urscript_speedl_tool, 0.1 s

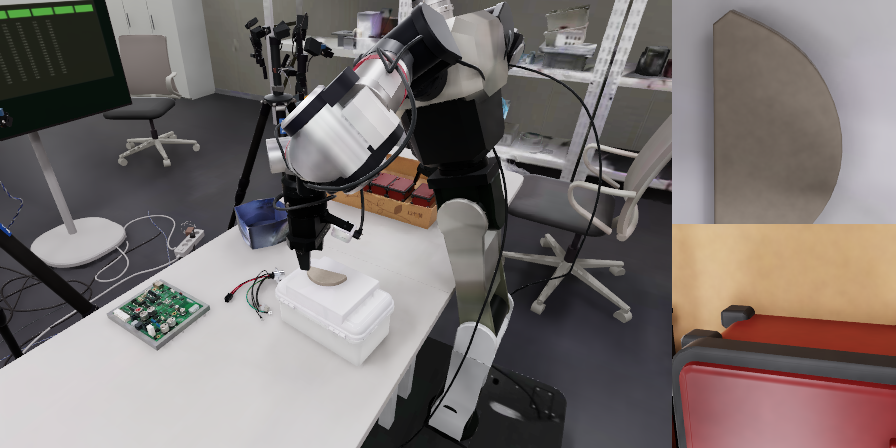R 334 680 1346, -23 96 15, 82 27 -51, 87. L -57 543 741, 6 100 -2, -32 0 -95, 67. Camera 745, 0 53 85, 100 0 0

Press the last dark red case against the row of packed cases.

speedl(in_tool([0.003, -0.049, 0.017, 0.00, 0.00, 0.00]), a=5) # right
rq_move(1) # right
speedl(in_tool([0.000, 0.000, 0.000, 0.00, 0.00, 0.00]), a=5) # left
rq_move(61) # left
